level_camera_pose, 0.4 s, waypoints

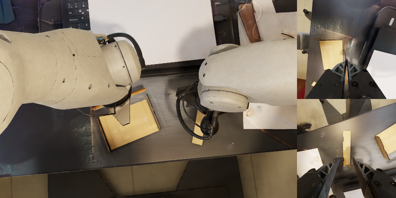R 132 904 161, 1 100 0, -98 1 19, 41. L -72 886 178, 0 100 1, -36 -1 93, 2. Camera 951, 0 98 20, 100 0 0
R533726290501600500402501519041 L482721294500600501464499593002

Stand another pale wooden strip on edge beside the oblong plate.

L481723294500600499463500593000
